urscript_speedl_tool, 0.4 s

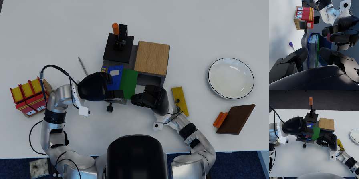R -4 726 243, -97 2 22, -2 -100 -1, 22, tips -13 69 128, -13 99 126, -49 43 59. L -62 689 236, 54 84 9, 84 -53 -13, 22, tips 6 67 126, 8 97 132, 46 40 57. Camera 849, 0 93 36, 100 0 0

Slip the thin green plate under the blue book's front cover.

speedl(in_tool([0.000, 0.000, -0.028, 0.00, 0.00, -0.01]), a=5) # right
rq_move(181) # right
set_thumb([0.000, 0.000, 0.000]) # right
set_index([0.000, 0.000, 0.000]) # right
set_middle([0.000, 0.000, 0.000]) # right
speedl(in_tool([-0.004, -0.003, 0.023, 0.45, -0.01, 0.09]), a=5) # left
rq_move(210) # left
set_thumb([0.000, 0.000, 0.000]) # left
set_index([0.000, 0.000, 0.000]) # left
set_middle([0.000, 0.000, 0.000]) # left
